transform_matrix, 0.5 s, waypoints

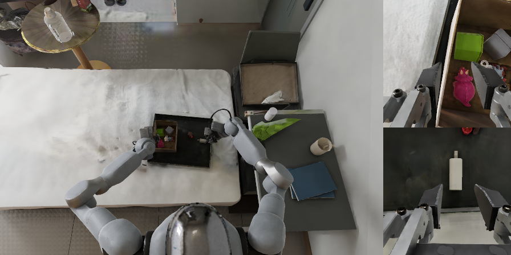R 582 -110 67, 13 40 -91, 98 -18 7, 38. L 591 220 116, 56 -3 -83, 10 -99 10, 37. Camera 41 17 1451, 41 -2 -91, -3 -100 1
right matrix: 0.136 0.982 0.134 0.582 0.899 -0.179 0.399 -0.110 0.416 0.066 -0.907 0.067; gripper: 0.038
left matrix: 0.821 0.102 0.561 0.591 0.140 -0.990 -0.025 0.220 0.553 0.100 -0.827 0.116; gripper: 0.037

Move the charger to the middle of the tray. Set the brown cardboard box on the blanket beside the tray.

right matrix: 0.135 0.982 0.134 0.582 0.899 -0.178 0.400 -0.110 0.416 0.067 -0.907 0.067
left matrix: 0.803 -0.082 0.590 0.582 -0.060 -0.997 -0.057 0.228 0.592 0.010 -0.806 0.112; gripper: 0.036
